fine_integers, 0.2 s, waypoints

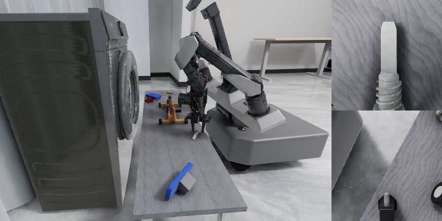R 153 39 384, 1 1 -100, 89 45 1, 34. L 175 205 318, -5 -9 -99, 84 -54 0, 37. Camera 451 1023 770, -12 -92 -37, -99 13 -1
15323,3917,38428,16520,26707,203,3449,17536,20478,31764,27126,14754,-1361,3731

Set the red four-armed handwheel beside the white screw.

16628,2914,38536,17786,25420,567,4698,17494,20505,32634,27165,14697,-1368,3840
